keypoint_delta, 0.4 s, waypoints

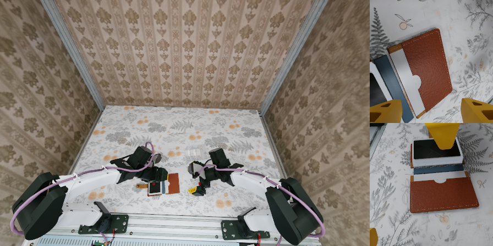R 34 759 295, -84 54 -2, -3 0 100, 92. L -99 772 310, 64 77 10, 77 -62 -15, 47. Camera 837, 1 76 65, 100 -1 0

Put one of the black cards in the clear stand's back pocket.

R500500500500500495500500504 L456490489490510467509491513
